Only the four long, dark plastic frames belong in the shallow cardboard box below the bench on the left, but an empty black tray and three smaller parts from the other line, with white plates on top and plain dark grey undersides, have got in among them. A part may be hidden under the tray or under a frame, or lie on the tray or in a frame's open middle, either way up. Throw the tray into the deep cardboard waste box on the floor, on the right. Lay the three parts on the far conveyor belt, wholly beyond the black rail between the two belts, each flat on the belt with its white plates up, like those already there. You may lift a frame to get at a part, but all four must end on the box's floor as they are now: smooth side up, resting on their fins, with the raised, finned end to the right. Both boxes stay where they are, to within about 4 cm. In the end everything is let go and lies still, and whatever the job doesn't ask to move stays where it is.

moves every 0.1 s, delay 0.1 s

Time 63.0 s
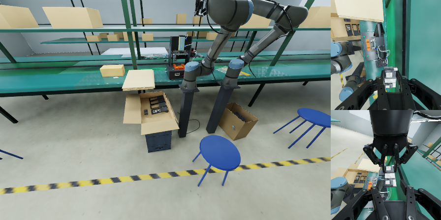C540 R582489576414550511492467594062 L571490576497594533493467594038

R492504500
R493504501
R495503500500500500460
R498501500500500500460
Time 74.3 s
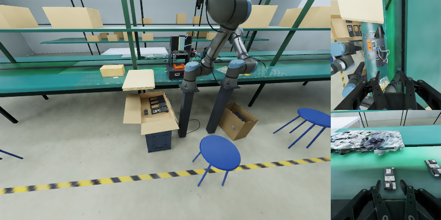C540 R659627739492571570599500511062 L571481573497594533492467594061

R501486496
R501490497
R501495499
R501498500
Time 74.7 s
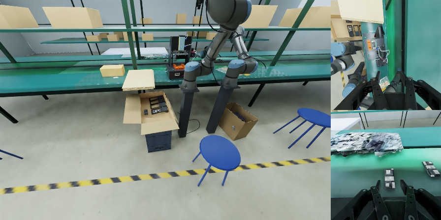C540 R659623738492571570599500511062 L571481573497594533492467594061

R501498500
R501498500
R501498500
R500498500
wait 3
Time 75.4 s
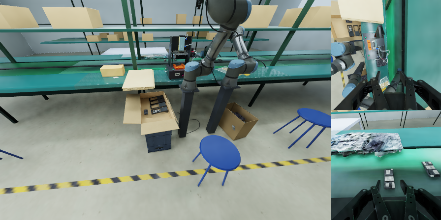C540 R659623738492571570599500511062 L571481573497594533492467594061

hold
L498501501
L490502504500496500500
L478505509500491500500
L464508513501485499500
L451511515502480499500
L439513514503476499500
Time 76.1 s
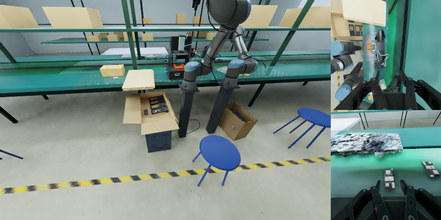C540 R659623738492571570599500511062 L562483576493594533480466592061

L429514510503472499500
L418517505503469499500
L410519497503465499500
L402521487504463499500
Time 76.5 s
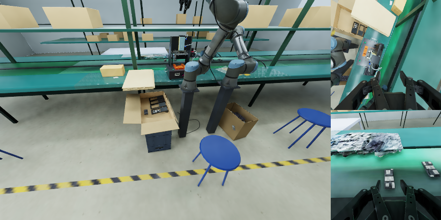C540 R659623738492571570599500511062 L535489580483593532448463577061

L398523475505461499500
L396524463505460500500
L398525450505459500500
L402526436505458501500
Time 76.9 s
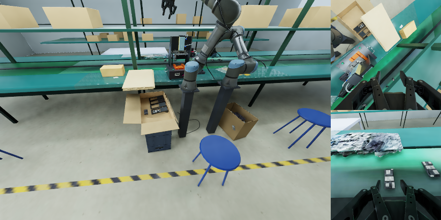C540 R659623738492571570599500511062 L497497570468591525418460540061

L408528424505458501500
L418528414505458502500
L428527407505459502500
L440527402505460502500
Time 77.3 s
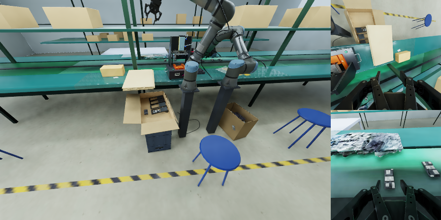C540 R659623738492571570599500511062 L464508541457590511410458490061

L453525400505462503500
L465525400505465503500
L476523404504467504500
L485521412503470503500
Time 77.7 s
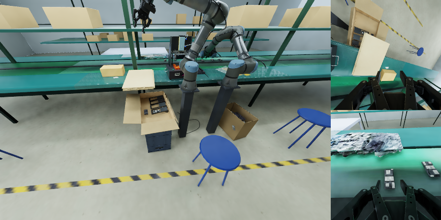C540 R659623738492571570599500511062 L447517505452588494427457447061

L493519422503473503500
L499516433502478503500
L502513445502482502500
L503509460501487502500
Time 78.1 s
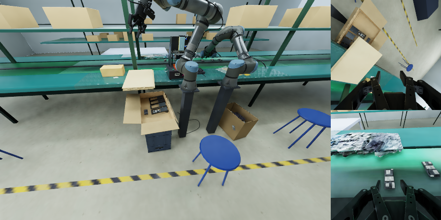C540 R659623738492571570599500511062 L444524477453586482450457425061

L502506476501492501500
L501503490500497501500
hold
hold
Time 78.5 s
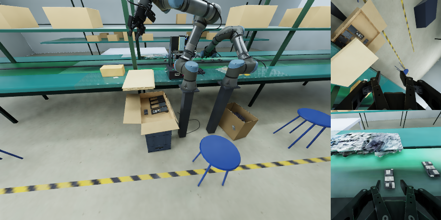C540 R659623738492571570599500511062 L445526468454586478458457420061

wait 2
L498505498501499499500
L491519492502498498500
L481540483504496497500
L474563474505494495500
L471585468507492494500
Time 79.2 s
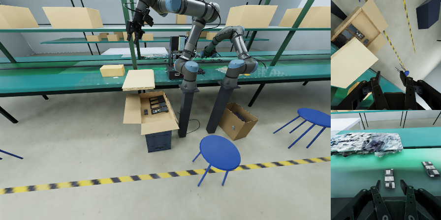C540 R659623738492571570599500511062 L441535464457588479460460417061

L473605465509490492500
L479622465510488491500
L490636470511487490500
L505646477512486489500
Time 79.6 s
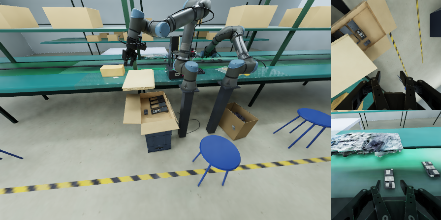C540 R659623738492571570599500511062 L431574452468593484468474409061

L521650487512485489500
L537649499513484488500
L551641511512484488500
L563629523512484487500
